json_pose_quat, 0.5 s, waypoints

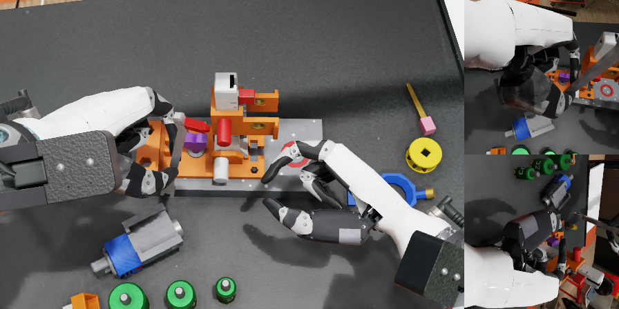R 310 -27 149, 12 96 -25, 98 -8 17, 15, tips 11 90 181, 0 120 181, -11 82 116, -28 85 117, -46 87 119. L 335 55 182, -25 -59 -76, -95 31 7, 7, tips 6 -90 180, -4 -116 176, -16 -83 118, -33 -83 117, -51 -87 118. Camera 94 36 769, 39 -5 -92, -14 -99 0
{"right": {"position": [0.310, -0.027, 0.149], "rotation": [0.365, -0.545, -0.571, -0.493], "gripper": 0.015, "thumb": [0.011, 0.090, 0.181], "index": [0.000, 0.120, 0.181], "middle": [-0.011, 0.082, 0.116], "ring": [-0.028, 0.085, 0.117], "little": [-0.046, 0.087, 0.119]}, "left": {"position": [0.335, 0.055, 0.182], "rotation": [0.295, 0.559, -0.755, 0.175], "gripper": 0.007, "thumb": [0.006, -0.090, 0.180], "index": [-0.004, -0.116, 0.176], "middle": [-0.016, -0.083, 0.118], "ring": [-0.033, -0.083, 0.117], "little": [-0.051, -0.087, 0.118]}}

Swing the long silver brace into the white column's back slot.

{"right": {"position": [0.310, -0.028, 0.148], "gripper": 0.022, "index": [0.000, 0.119, 0.181]}, "left": {"position": [0.393, 0.052, 0.156], "rotation": [0.266, 0.602, -0.731, 0.177], "gripper": 0.000}}
